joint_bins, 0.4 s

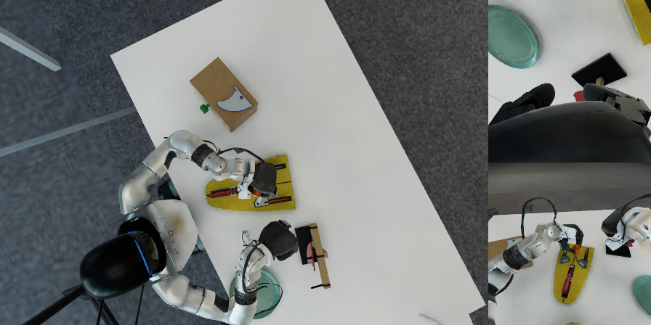R joints -55 -56 36 -24 -48 9 73, 313 -158 198, -1 -41 -91, 81 53 -25, 30, tips -24 62 122, -24 106 122, -53 48 55. L joints -59 35 -48 -5 6 35 -38, 314 1 145, -42 -39 -82, 73 -69 -5, 23, tips 24 66 121, 28 106 118, 58 47 55. Camera 298 64 1049, 2 4 -100, 92 -40 0

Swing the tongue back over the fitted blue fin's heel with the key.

128 128 128 128 128 128 128 96 128 128 128 128 128 128 128 128 128 144 153 155 177 101 63 102 0 128 128 128 128 128 128 128 128 128
